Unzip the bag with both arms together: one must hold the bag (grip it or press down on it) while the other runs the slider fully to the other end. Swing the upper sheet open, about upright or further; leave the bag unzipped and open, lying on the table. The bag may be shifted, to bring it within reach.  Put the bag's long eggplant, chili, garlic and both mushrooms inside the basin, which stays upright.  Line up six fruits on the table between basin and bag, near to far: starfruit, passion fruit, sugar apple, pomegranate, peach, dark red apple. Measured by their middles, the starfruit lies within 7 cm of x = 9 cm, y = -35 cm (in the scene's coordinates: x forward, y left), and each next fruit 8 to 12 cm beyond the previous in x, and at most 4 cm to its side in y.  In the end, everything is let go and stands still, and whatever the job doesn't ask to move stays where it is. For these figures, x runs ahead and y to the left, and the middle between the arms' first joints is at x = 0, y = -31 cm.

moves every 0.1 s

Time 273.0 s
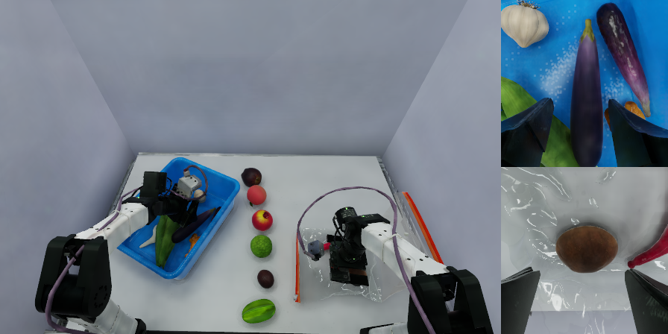C549 R576707321500600498510502599085 L446698368546573551575499434059

R505513503
R506519503
R506525502
R504524498
R503524497498498499500
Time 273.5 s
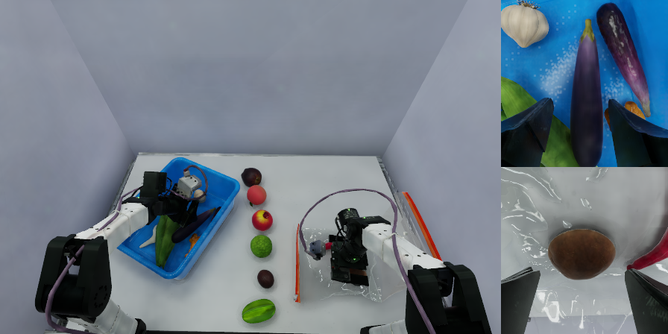C549 R578710322500600499513501599085 L446698368546573551575499434059

R501522498
R501522498
R501520497498498499500
R501518497
R501518496
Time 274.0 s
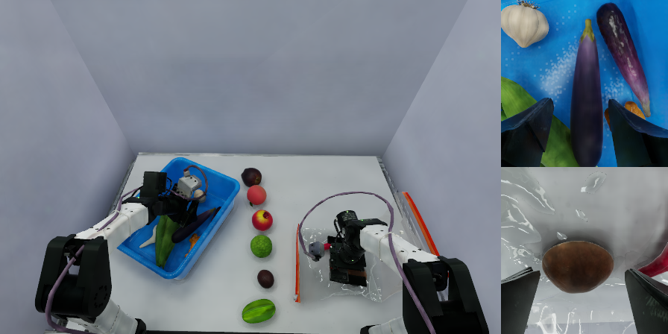C549 R578714323500600500512500599085 L446698368546573551575499434059

R501519495498498499500
R501520494497498499500
R501517495498498499500
R501514495498498499500
R501511495
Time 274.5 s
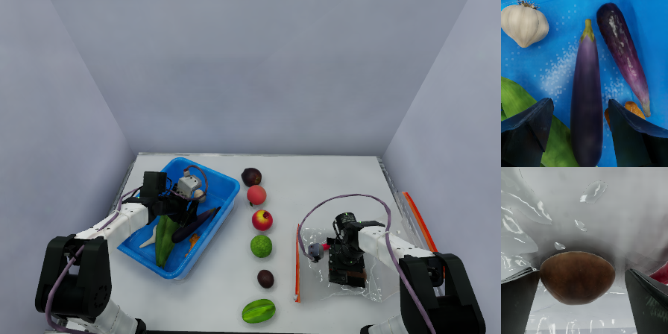C549 R578717323500600500512500599085 L446698368546573551575499434059

R501510494498498499500
R501510494498498499475
R501510493497498499474
R501509494497498499481
R501508495498498500489
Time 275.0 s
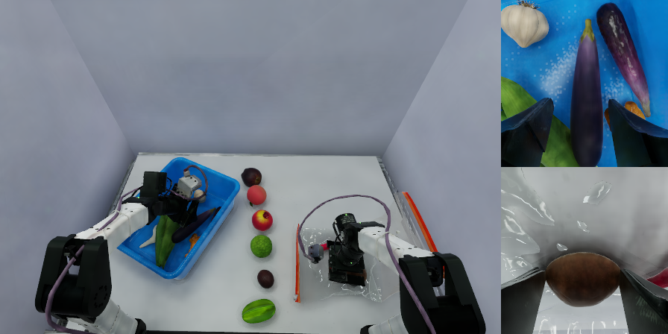C549 R578717323500600499512501599072 L446698368546573551575499434059

R501507495498498500460
R501507495498498500460
R501507495498498499460
R501507495
R501507495
R501507495
R501507495
R501507495
R501507495
R501507495
R501507495
R501507495
R501507495
R501507495
R501507495
R494494496496501502490
R486481496494505504490
R481473498493507505490
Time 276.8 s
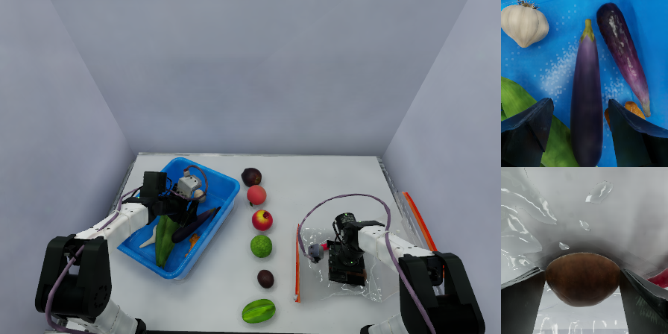C549 R577716323499600497514503599072 L446698368546573551575499434059

R471466501492511508490
R463465500490514510490
R470476494490512508490
R470479491488515510490
R470481489486518511490
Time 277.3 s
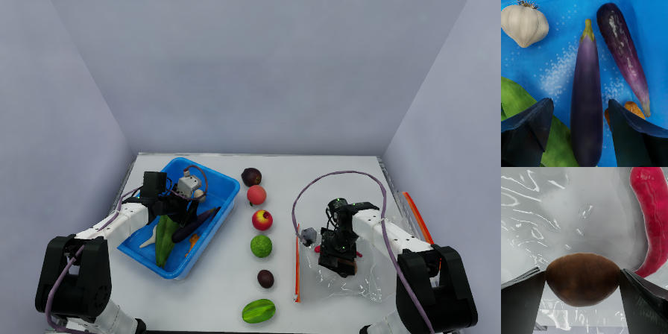C549 R568707325490599491525511596072 L446698368546573551575499434059

R463477493485521514490
R456474497485523515490
R451472496485523516490
R448471495484524517490
R448472495484523516490 L497486495501503498500
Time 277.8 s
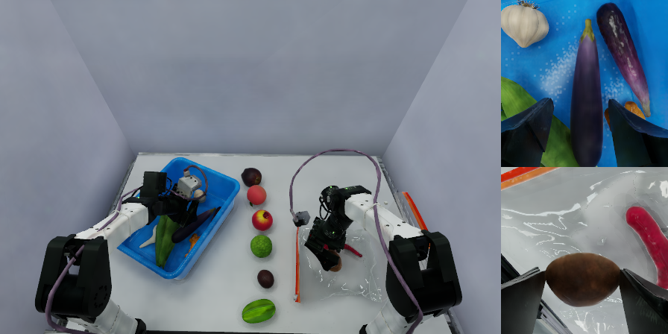C549 R554700328471594483544528585072 L446698368546573551575499434059

R449472495485522515490 L495472489502506496500
R455475495486519513490 L494463487503508495500
R455475495487518513490 L496449484507510493500
R454474497487518513490 L502442483509512492500
R456475499488516512490 L506446481509513491500
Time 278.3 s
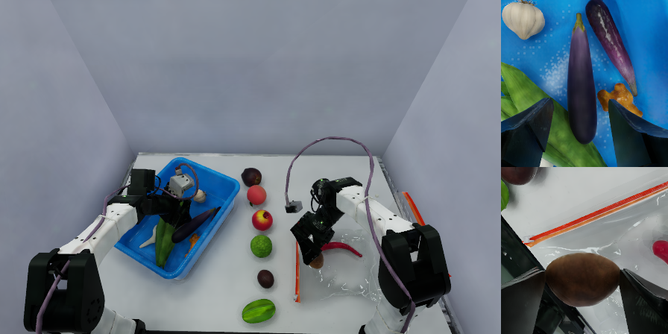C549 R540695329456587480556544570072 L443689362552570549570497429059

R454473500488517513490 L512451475508515490532
R452472501488518514490 L516455471508517488532
R456474501489516513490 L517461471507516489524
R454473504490516514490 L522463468508517488500
R452473506490517514490 L525466466508517487500
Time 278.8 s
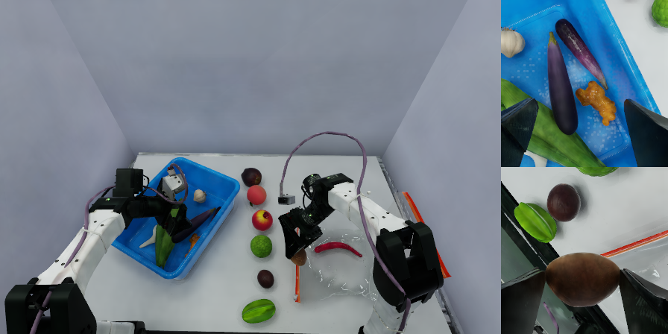C549 R528689329443580479562558554072 L447676354566560545559496419090

R455474506491516514490 L526471466508516488500
R454472507491517515490 L530476462507517487500
R453472508491517515490 L533482458506518487500
R457472508492516515490 L532485461504517488500
R454471508492517516490 L536485461505520487500
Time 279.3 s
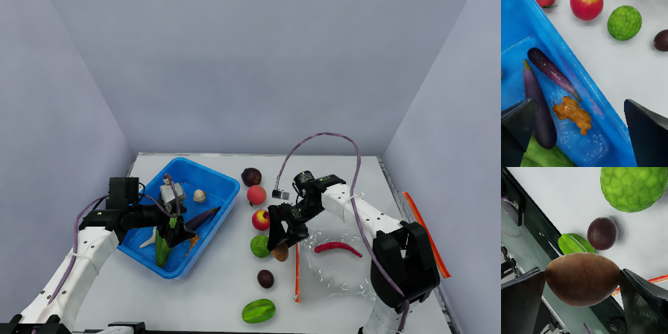C549 R515685331432571484564569534072 L455668342579548538545498411090

R453469507490518517490 L538484462507521485500
R463473504493514515490 L530489470505518487500
R463469503493515516490 L535491475505515489500
R463466504494516517490 L540490481505512490500
R468466503496513516490 L536493484504510492500
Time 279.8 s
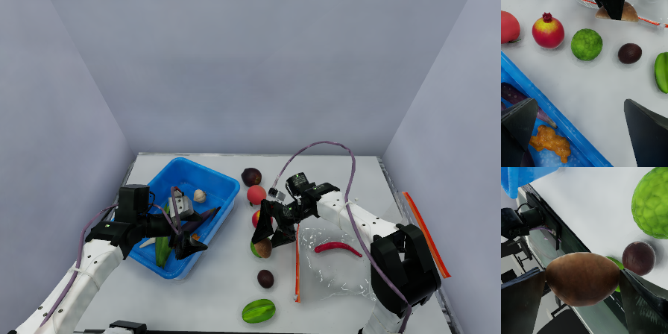C549 R504683333422562491561578512072 L468666332589538525527498404090

R464464505496513517490 L522493490503506494500
R462463506496514517490 L507492499502501495500
R468467505497511514490 L502495501501500497500
R468467504499507512490 L502497499
R470467506502505511490 L501498497
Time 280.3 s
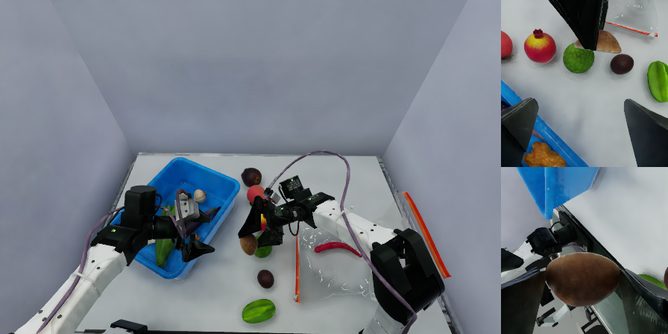C549 R494679334416554498554584497072 L472664331591535523525500403090

R472469505503504509490 L501499497
R474471505504503508490 L501499497
R477474506504503507490 L501499498
R480475508504503506490
R481476509505502506490
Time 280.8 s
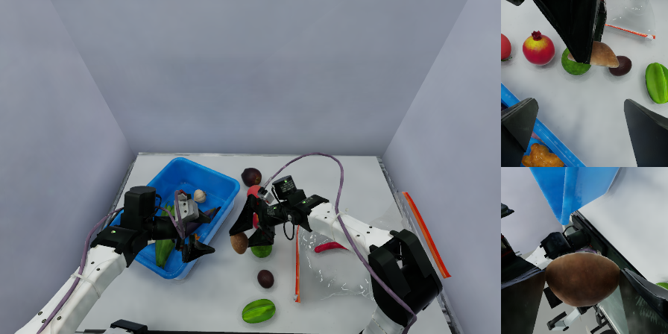C549 R488676334414551499551586493072 L472664331592533522524499403090

R481476509505502506490
R481478509505501506490
R482480508505501505490
R485482508505501505490
R488482507505501505490
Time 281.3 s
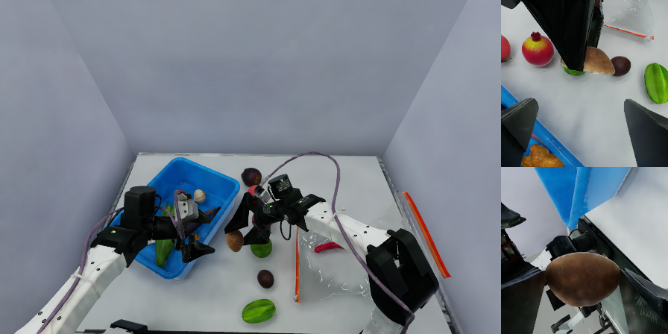C549 R485675335413550500550586493072 L472664331592533522524499403090

R489482507505501505490
R490483506505500504490
R491483506506500504490
R491483505506500504490
R492485505505500504490
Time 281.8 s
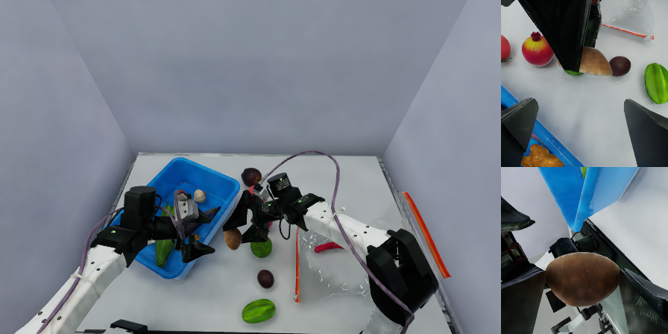C549 R484672336413549502548587494072 L472664331592533522524499403090

R494489503504500503490
R497493502502500502490
R499496501
R500498500
hold
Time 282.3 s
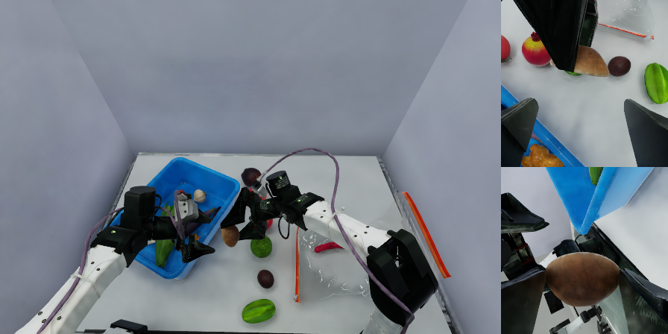C549 R482670337412547503547588496072 L472664331592533522524499403090

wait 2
L510505504
L521509507
L530513510
L534514513
L532512517501496500500
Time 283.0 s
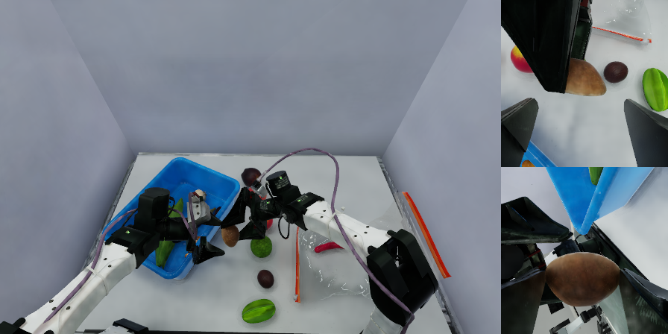C549 R482670337412547503547588496072 L480668331592534518521497402090

L531509519502495500500
L525505517502495500500
L519502515502495500500
L510499512503495500500
L506497510503496500500
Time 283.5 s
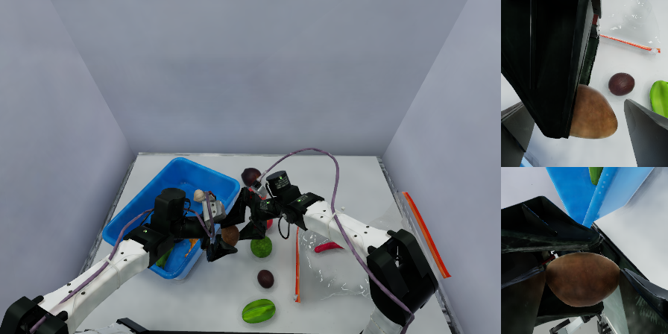C549 R482670337412547503547588496072 L487671334592534520522497403090

L505497507502497500500
L504499505
L504499505501498500460
L504499505502498500460
L504499504501498500460
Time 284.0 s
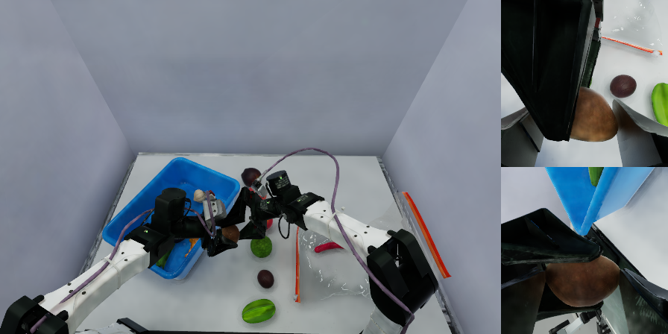C549 R483670337412547504547588497072 L487671334592534521523497403067

R501499498 L503498504502498500460
R500499498499499500518 L502498504502499500460
R500499497499499500518 L502498504502499500460
R499498497499499500517 L501498503
R499498498
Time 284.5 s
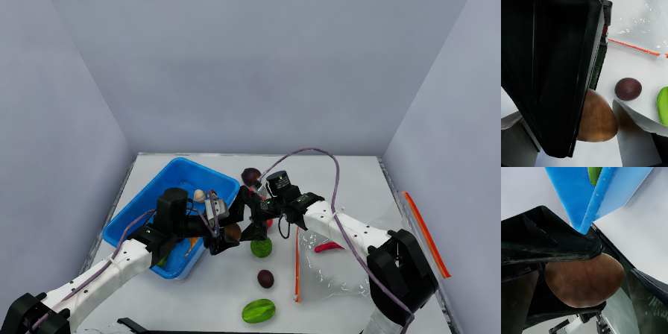C549 R483671337412547503547588496089 L488671336591533524525499403067

R513491499 L488495496500500501490
R527484500 L477492492499500503490
R535481499 L472490489499500504490
R543478503504501498500 L467485488499500504490
R546480506505502495500 L469482486500502503490
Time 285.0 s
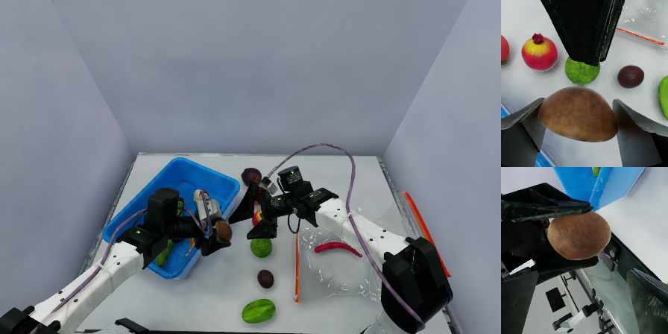C549 R491664336412547504547588496089 L481670335589538527530499405067

R545485505505502493500 L471482486500503503490
R547488508505502490500 L469483486500504503490
R548492508506503488500 L468483485499504504490
R542496507505502488500 L473485486499504503490
R543498508507504483500 L471485486499504503490
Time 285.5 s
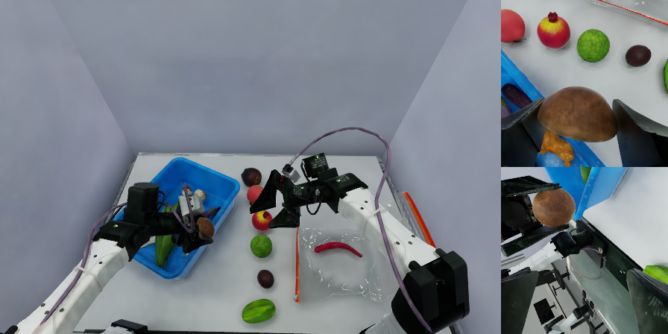C549 R506656340416553511554584500089 L469667336585543530533501405067

R545499510509506479500 L468486486498504504490
R550498514511508476500 L462487493498503505490
R555498516512509475500 L460489499498503506490
R546503512508508479500 L472495496496504504490
R546504512507507479500 L475501500495503505490
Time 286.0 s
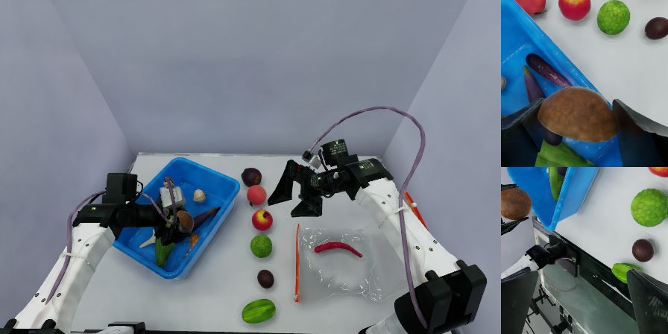C549 R519651344430567525570571505089 L454665340579552533536505407067

R547504513507507479500 L477502506496502506490
R546503515507507480500 L477500511497501507490
R549501518508508480500 L476504520497499509490
R551502518507508479500 L479508523497498510490
R550502517506507480500 L481508524497498509490
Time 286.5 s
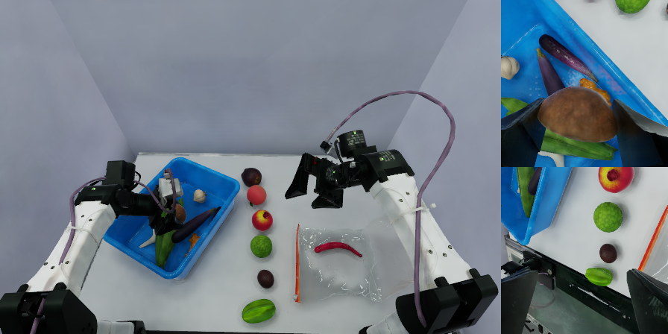C549 R533647348445575538582557506089 L447668348573560532536506407067

R552502519506507479500 L483511528498497509490
R554504520506507478500 L485511532499497509490
R550507520504507479500 L487509532499497508490
R551508521504508478500 L490510535500497509490
R551507521504508478500 L491511537500497509490
